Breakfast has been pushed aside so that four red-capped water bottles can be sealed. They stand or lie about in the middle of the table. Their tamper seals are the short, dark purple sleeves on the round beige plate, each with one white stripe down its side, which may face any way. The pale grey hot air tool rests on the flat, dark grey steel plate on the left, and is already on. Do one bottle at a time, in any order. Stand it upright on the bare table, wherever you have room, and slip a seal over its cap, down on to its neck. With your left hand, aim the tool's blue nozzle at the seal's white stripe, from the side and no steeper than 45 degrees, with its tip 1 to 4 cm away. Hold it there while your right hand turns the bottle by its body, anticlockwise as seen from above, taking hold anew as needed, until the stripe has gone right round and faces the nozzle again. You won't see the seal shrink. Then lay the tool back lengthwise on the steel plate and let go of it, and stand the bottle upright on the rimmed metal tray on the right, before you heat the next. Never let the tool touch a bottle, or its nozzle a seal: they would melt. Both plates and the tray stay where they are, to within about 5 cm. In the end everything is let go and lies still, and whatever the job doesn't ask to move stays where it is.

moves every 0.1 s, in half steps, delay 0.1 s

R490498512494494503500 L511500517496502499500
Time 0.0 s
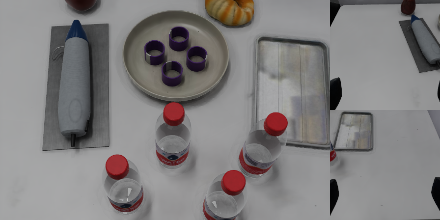C563 R572617259517553583598494484100 L415617287509556582599502488100

R477498524491488506500 L521500531489504498500
R455494550482476513500 L538508563481506493500
R439486573479466518500 L552512585476506488500
R432486592477464524500 L561524602473504484500
R429490602478466528500 L560532608473502482500
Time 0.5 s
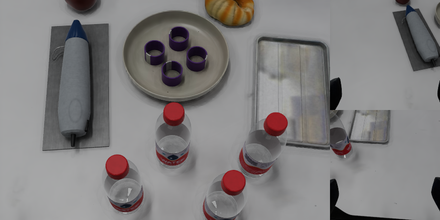C563 R566619267502565576600501497100 L421620297512567573599498486100

R437494611478472530500 L556536611473498484500
R444496618478478528500 L558536610473496486500
R451496623477484522500 L562536612475492494494
R453498627476488516500 L569536613475490498494
R445504626477488506487 L576540611478488503492
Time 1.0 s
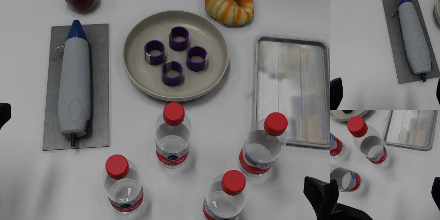C563 R553620289476578558597520513100 L432630318516582555599487490096

R439510625476490502487 L582544608483488507494
R428520623479492495485 L584548606488486512495
R426530619482492491491 L584546606492484513500
R417538615488492488487 L573542592496484515500
R411544613492492485491 L563542575498486514500
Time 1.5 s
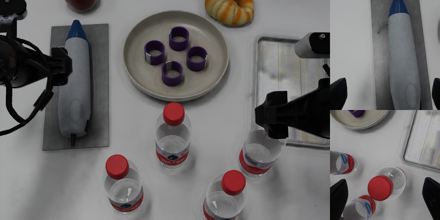C563 R538625314472587540596523516078 L449640341505589545600495501088

R406548610497492484485 L542532550500490512500
R404552608504492485489 L530524534499492508500
R408552612510490486489 L515512518499494506500
R411550615515490490494 L507504507
R416548621521488491500
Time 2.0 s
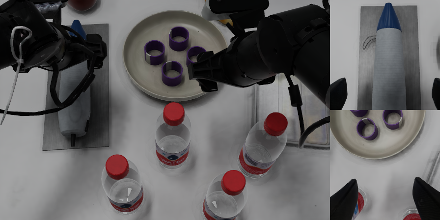C563 R519637336479591536597514522057 L456646350496589545600501507088

R418548622525488492500
R421552616527488492500
R422554608525488492500
R433548586523490494500
R442540568520490497500
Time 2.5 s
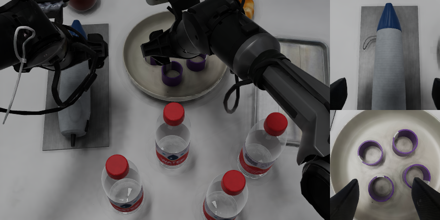C563 R502651359481587546595504532056 L457646350495589545600502508088

R461524547516492497500
R473512535512494498500
R485500521510496498500
R490494514508498501500
R493492509506498501500
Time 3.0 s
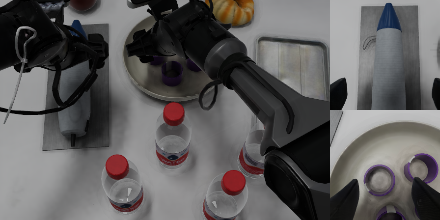C563 R496657366481584551594500535056 L457646350495589545600502508088

R495492509
R495492507
R495492507
R495492507
R495492507
R495492507
R497494507
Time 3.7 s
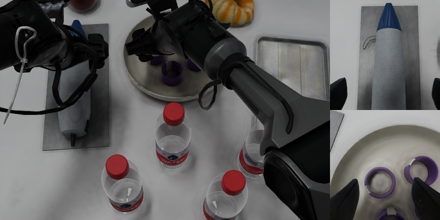C563 R495656366480584551593500536056 L457646350495589545600502508088

R499496504
hold
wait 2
R495508507
R488516514
R490528512
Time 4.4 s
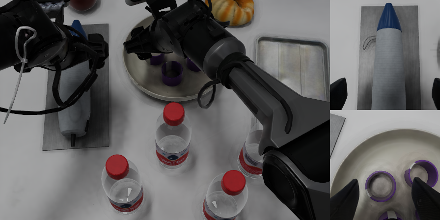C563 R495656367480583553593500536056 L457646350495589545600502508088

R495536505
R500544500
R502548500
R504548497
R503546495
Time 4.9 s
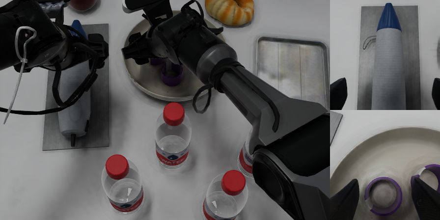C563 R493663369479582553593500537056 L457646350495589545600502508088

R503532495498502498495
R503518495498502498495
R503510495498502500493
R503506495498500500493
R503508495498500500493
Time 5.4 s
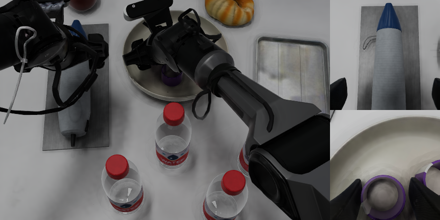C563 R493667369480582553593499536048 L457646350495589545600502508088

R503506495498500500493
R503506495498502500493
R505506495498502498493
R505506495496502499493
R503506495496500499495
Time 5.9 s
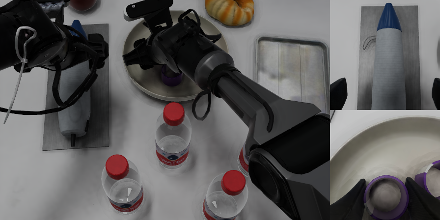C563 R493667369480582554593499536040 L457646350495589545600502508088

R503506493498500498495
R503486493496500501506
R503466493
R508432487496504503500
R512398484499506506500
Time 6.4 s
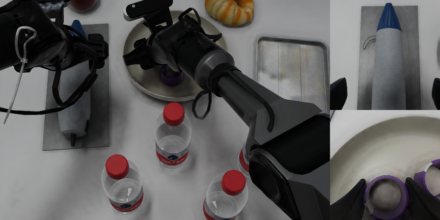C563 R494666368480583553593499536040 L457646350495589545600502508088

R524380462498512512500
R535384438495516517500
R540398411491520518500
R540406396490520516500
R530408382492520511500 L500512502
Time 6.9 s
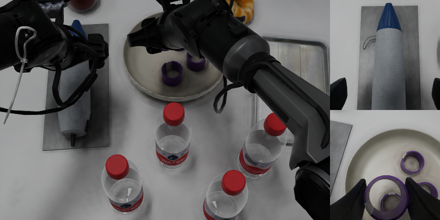C563 R499642359478581555596507529040 L457646350495589545600502508088

R518406374493520505500 L500524502
R513410366495522497500 L503542504
R515414364496524490500 L503556506
R518434372498526488500 L503564506
R520450381500526486500 L503564506
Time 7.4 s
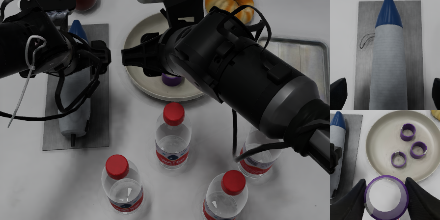C563 R500621333483581557598510516040 L457653350494589544600503508088

R520476408500524486500 L501560506
R521496428500522486500 L499556506502502498500
R519518456498516486500 L499544504
R521532476494510487500 L499534504
R518526489494506489500 L498520502
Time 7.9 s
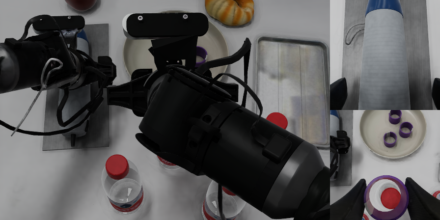C563 R500616318496580559600503503040 L458664351495589545600503506088

R515520494494504491500 L496510501
R513516494497504492500 L496506499
R513514494497502492500 L495506497
R513512494497502494500 L495506497
R513512494497502494500 L494504499
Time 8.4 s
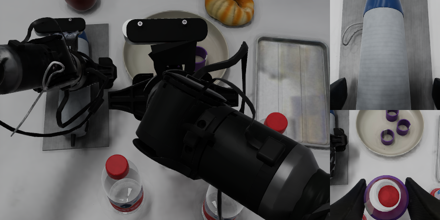C563 R501617317497581559600501503040 L458665352495589546600503506088

R513512494497502494500 L494504499
R512510496497502494500 L496504499
R512510496497502494500 L495504497
R512508496497502494500 L496504499
R512508496497502494500 L496504499
R512508496497502494500 L496504499
R512508496497504494500 L496504499
R512508496497504494500 L496504499
R512508496497502496500 L496504499
R510508496 L497504496
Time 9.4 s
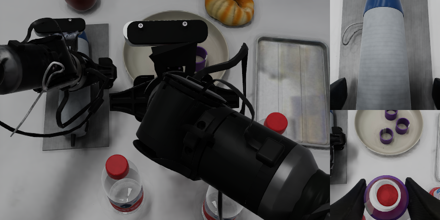C563 R501618317498581558600501502040 L458665352495589546600502506088

R510508496 L498502498
R510508496
R510508496
R510508496
R510508496
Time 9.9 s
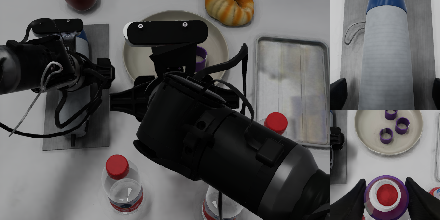C563 R501618317498581558600500502040 L457666352495589545600502507088

R508504499
R506502499
R506500499
R506500499
R506508499497502496500
R508516499497502494500
R508524499495502493500
R508528499494502491500
R506522499495502493500
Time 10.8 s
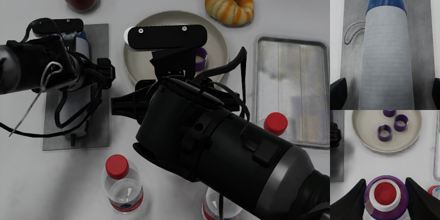C563 R502620316500582557600498502040 L457666352495589545600502507088

R506514499497502494500
R506508499
R506506499
R506506499
R506506499
R504506499
R504506499
R504506501
R504504501
hold
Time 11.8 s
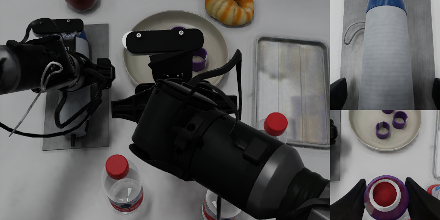C563 R502622316502583556600496502040 L457666352495589545600502507088

hold
R502506500
R502510500497500496500
R502514500
R502516500497500496500
R500516500497500496500
R500516500497500496500
R500516502
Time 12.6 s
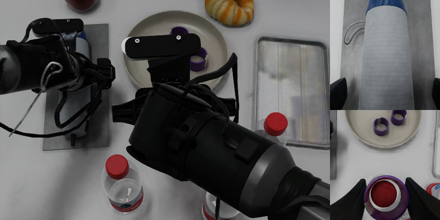C563 R502625316504584554600494502040 L457666352495589545600502507088

R500516502
R500516502
R500518500
R500520500
R498518502
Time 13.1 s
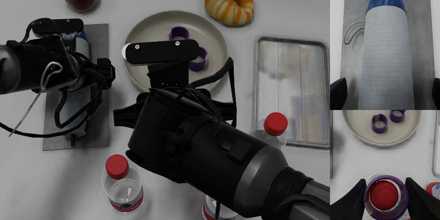C563 R503628316505584554600492502040 L457666352495589545600502507088

R498518502
R498520502
R500520500
R502522500
R502524500
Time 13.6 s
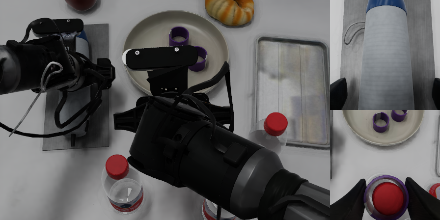C563 R502630316504584555600493502040 L457666352495589545600502507088

R500500500500500500500
R500500500
hold
hold
R498502500500500500540
R498502500500500500540
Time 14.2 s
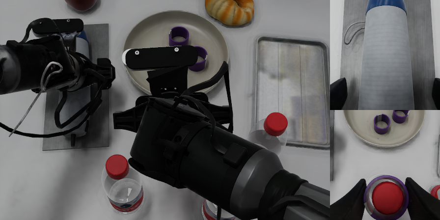C563 R502631317504583555600494502046 L457666352495589545600502507088

R498500500500500502532
R500498500500500502513
R498508498500484502500
R498518498500466502500
R495526497501442506500
